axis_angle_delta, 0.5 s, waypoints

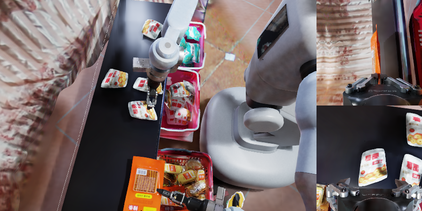R 466 81 137, 19 5 -98, 17 -98 -2, 103. L 369 423 61, 96 -22 -18, -17 4 -98, 7. Camera 349 530 1002, 7 -44 -90, -99 -16 0

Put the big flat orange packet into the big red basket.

right position: 0.0 0.0 0.0; rotation: 0.09 -0.80 0.60 0.1; gripper: 10.3
left position: -12.1 -1.5 -0.9; rotation: -0.05 0.98 0.20 14.3; gripper: 0.2
